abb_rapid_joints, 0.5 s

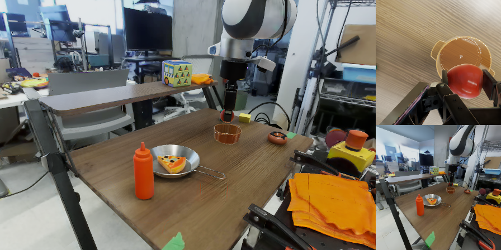R joints -13 29 1 -118 -2 147 -42, 576 -126 79, -2 0 -100, -52 85 1, 47. Camera 262 423 293, 61 -70 -38, -74 -67 6
MoveAbsJ [-13.4,28.9,1.0,-117.7,-2.1,146.7,-42.4], vmax, fine, tool0;
g_MoveTo 47.2;

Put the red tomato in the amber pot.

MoveAbsJ [-13.4,27.4,1.0,-120.3,-1.8,148.5,-42.0], vmax, fine, tool0;
g_MoveTo 7.2;
